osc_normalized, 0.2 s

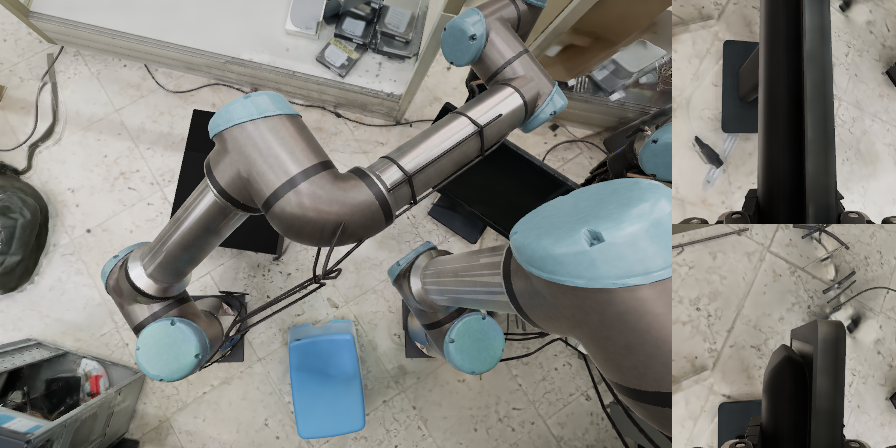R 299 -585 318, -29 11 -95, -77 56 30, 44. L 479 -338 295, -38 -1 -93, -76 58 30, 46. Camera 149 1 1056, 12 -4 -99, -1 -100 3

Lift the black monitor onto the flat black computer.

[-0.008, -0.008, 0.008, 0.008, -0.013, -0.008, 0.89, -0.007, -0.006, 0.019, 0.005, -0.008, -0.005, 0.86]
